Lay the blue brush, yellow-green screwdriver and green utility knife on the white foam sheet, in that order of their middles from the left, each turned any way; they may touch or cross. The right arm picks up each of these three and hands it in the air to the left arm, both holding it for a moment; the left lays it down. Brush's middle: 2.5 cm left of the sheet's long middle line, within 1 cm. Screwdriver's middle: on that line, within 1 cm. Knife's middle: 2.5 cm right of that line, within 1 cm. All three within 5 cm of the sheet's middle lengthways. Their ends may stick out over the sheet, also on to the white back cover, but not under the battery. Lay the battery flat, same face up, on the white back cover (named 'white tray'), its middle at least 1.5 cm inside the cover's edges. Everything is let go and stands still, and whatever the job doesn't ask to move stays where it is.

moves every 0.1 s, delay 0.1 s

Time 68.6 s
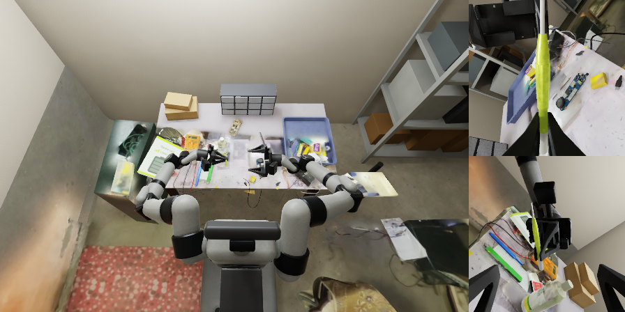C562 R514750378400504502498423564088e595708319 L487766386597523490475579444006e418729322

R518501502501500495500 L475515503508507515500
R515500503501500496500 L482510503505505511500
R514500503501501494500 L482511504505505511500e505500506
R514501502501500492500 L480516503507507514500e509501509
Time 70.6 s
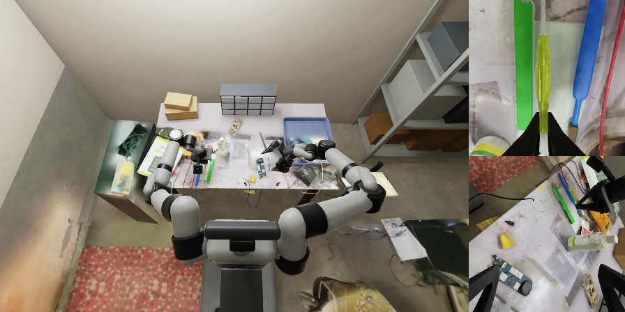C562 R535754377425566497446440559088e598683312 L463795394510599495401511513006e425727331

R507499503501501497500 L492502503505503510500
R506501502501501497500 L494504501502501505500
R505501501501500497500 L495508498e498496500
R506500501501500497500 L496507498e498494501
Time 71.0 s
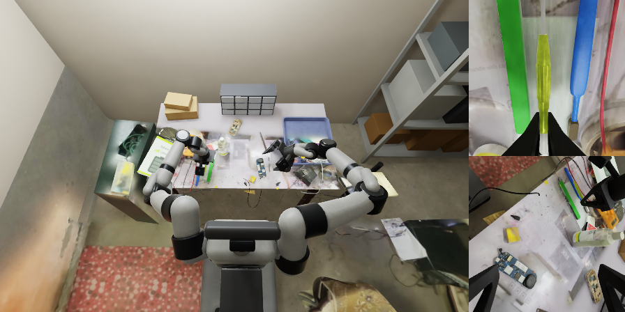C562 R536754378427568498444442559088e599682311 L461796395501600500401501516006e425727330

R506499502 L496505499
R507500502501500498500 L494502504
R506500501 L496502502
R505499502 L498502500e499494502
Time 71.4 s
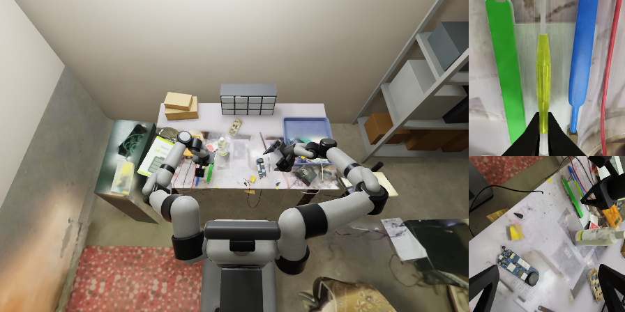C562 R537754378428570498443443559088e599682311 L460797396500600501401500516006e425727330

R504499502 Le499494502
R504499502 L497500500
R503499502 L493498503
R503499502 L494499502
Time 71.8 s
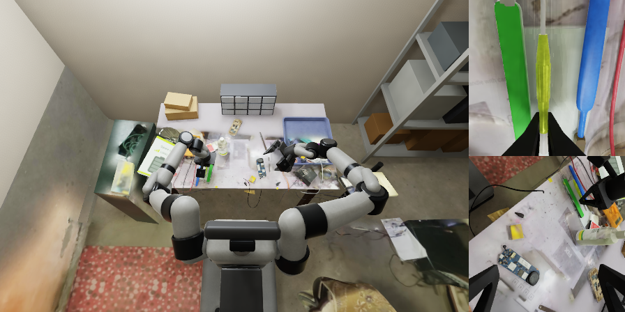C562 R537754378429570498443443559088e599682311 L462797395501600500401501516006e425726330

R503499502 L497500500
R502499501
hold
hold
